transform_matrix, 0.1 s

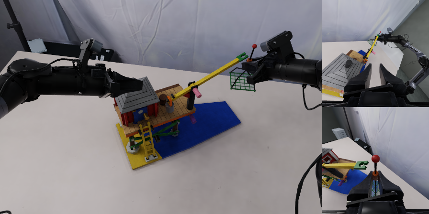R 550 -219 246, 59 63 -50, 73 -68 0, 13. L 360 69 314, 42 -83 -36, -61 -55 57, 20. Camera -16 -55 734, 60 10 -79, 16 -99 0
right matrix: 0.344 0.730 0.591 0.550 0.367 -0.684 0.631 -0.219 0.864 0.000 -0.503 0.246; gripper: 0.013
left matrix: 0.675 -0.608 0.418 0.360 0.017 -0.554 -0.832 0.069 0.737 0.569 -0.363 0.314; gripper: 0.020

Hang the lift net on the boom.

right matrix: 0.343 0.733 0.587 0.549 0.367 -0.680 0.635 -0.216 0.865 -0.003 -0.502 0.246; gripper: 0.000
left matrix: 0.675 -0.607 0.419 0.360 0.017 -0.555 -0.832 0.069 0.738 0.569 -0.364 0.314; gripper: 0.021
